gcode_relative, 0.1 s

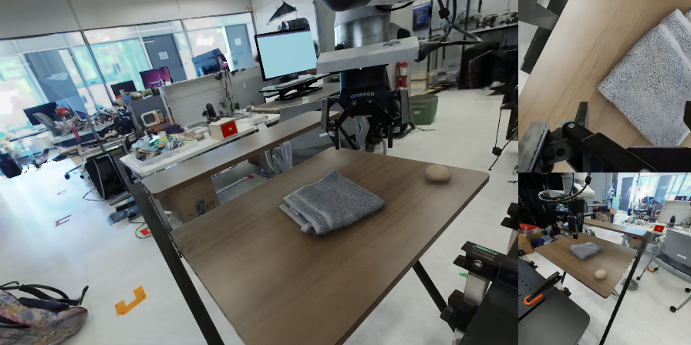R 572 15 144, -4 11 -99, 85 53 3, 88. Camera 285 416 341, 80 -45 -40, -56 -80 -21

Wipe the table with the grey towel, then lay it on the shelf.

G91 G1 X0.7 Y2.5 Z0.8 A-0.1 B0.2 C-0.2 S87.7
